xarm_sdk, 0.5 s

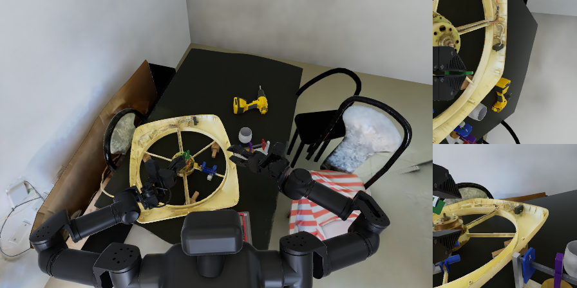R 514 -98 212, 59 71 -38, -33 -22 -92, 47. L 501 127 203, 84 -42 -35, -34 -90 27, 5. Camera -105 -22 1185, 57 -1 -82, -4 -100 -2
right.set_servo_cartesian([514.0, -98.3, 211.8, -112.7, 6.1, -42.3])
right.set_gripper_position(372)
left.set_servo_cartesian([501.2, 127.4, 202.5, 142.7, -63.8, 13.9])
left.set_gripper_position(38)

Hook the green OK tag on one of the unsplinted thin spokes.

right.set_servo_cartesian([533.7, -176.1, 206.9, -112.9, 5.9, -43.1])
right.set_gripper_position(382)
left.set_servo_cartesian([530.1, 175.9, 210.8, 160.7, -53.9, -3.6])
left.set_gripper_position(0)
